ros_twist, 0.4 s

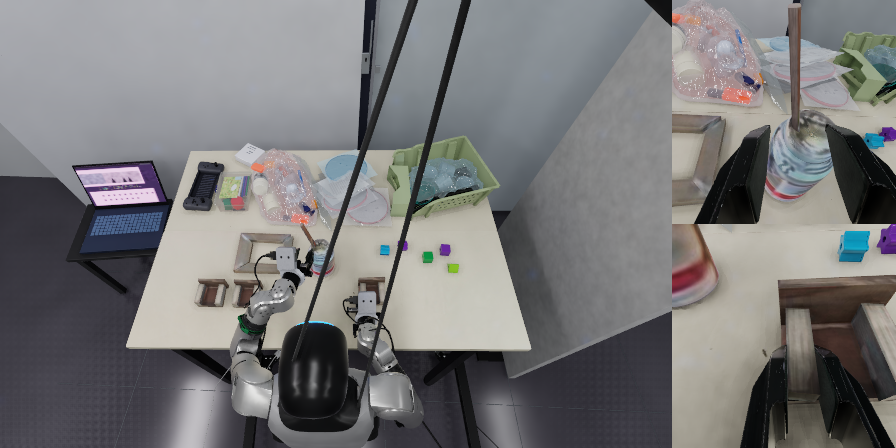R 304 -108 27, 91 1 -41, 1 -100 0, 17. L 373 62 180, 93 -25 -29, -17 -95 26, 37. Camera -97 -40 1034, 55 1 -84, 0 -100 -1

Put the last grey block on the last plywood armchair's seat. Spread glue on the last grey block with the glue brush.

right_twist: {linear: {x: 0.009, y: 0.010, z: 0.034}, angular: {x: 0.04, y: -0.10, z: 0.01}}
right_gripper: {position: 0.000}
left_twist: {linear: {x: 0.000, y: 0.000, z: 0.000}, angular: {x: 0.00, y: 0.00, z: 0.00}}
left_gripper: {position: 0.038}
